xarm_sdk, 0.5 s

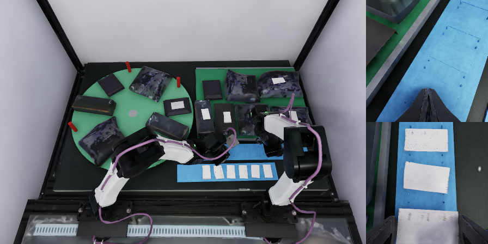R 254 -376 38, -1 -55 -83, -100 -3 3, 56. L 251 -168 16, 35 -64 -69, -88 -47 0, 0. Camera -166 -7 965, 51 2 -86, 2 -100 -2
right.set_servo_cartesian([253.6, -376.1, 38.4, 177.9, -33.6, -86.9])
right.set_gripper_position(547)
left.set_servo_cartesian([250.5, -168.0, 15.9, -179.9, -46.6, -61.7])
left.set_gripper_position(0)

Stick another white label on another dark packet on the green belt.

right.set_servo_cartesian([255.9, -379.0, 50.3, 178.8, -34.3, -87.4])
right.set_gripper_position(497)
left.set_servo_cartesian([246.8, -162.4, 5.7, -179.9, -44.3, -62.1])
